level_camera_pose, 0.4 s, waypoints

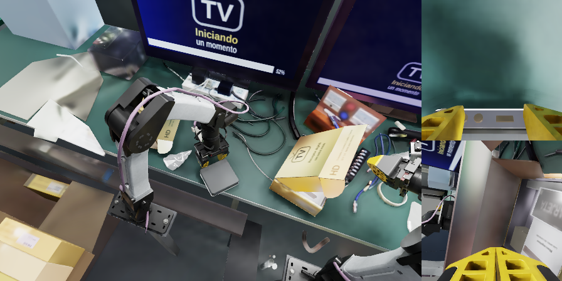R 424 532 285, -59 38 72, 48 87 -7, 0. L 5 725 398, 5 99 -15, 89 2 46, 49. Camera 750, 0 83 56, 100 0 0
R606633321441538572548587493000 L501681349505599485589502546049

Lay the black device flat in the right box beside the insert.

L502681347507598483589501546050
